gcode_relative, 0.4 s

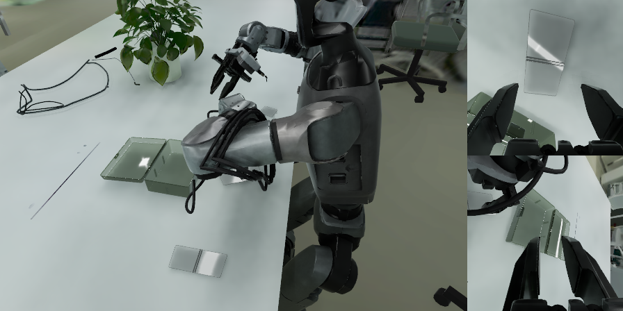R 251 -102 196, 32 75 -58, 70 23 68, 21. L 183 -16 49, -3 -6 -100, -62 78 -3, 68. Camera 48 526 563, 19 -73 -65, -97 -25 0

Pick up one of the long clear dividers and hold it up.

T1 G91 G1 X-0.5 Y9.8 Z0.6 A-1.6 B-1.7 C2.8 S19.8
T2 G91 G1 X-2.9 Y-5.3 Z-3.9 A3.0 B0.2 C-5.6 S68.3
